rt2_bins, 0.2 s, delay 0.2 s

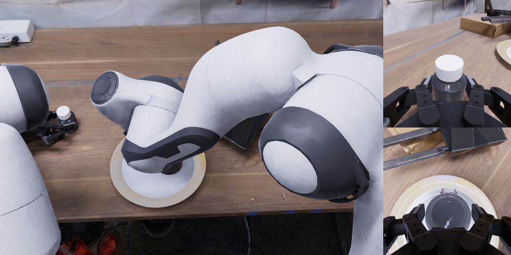R 462 72 106, 23 -35 -91, -83 -56 1, 73. L 593 376 42, 55 -75 -37, -80 -60 0, 49. Camera -119 50 970, 58 -3 -81, -5 -100 0

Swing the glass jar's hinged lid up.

0 128 128 128 127 128 128 156 128 128 128 128 128 128 229
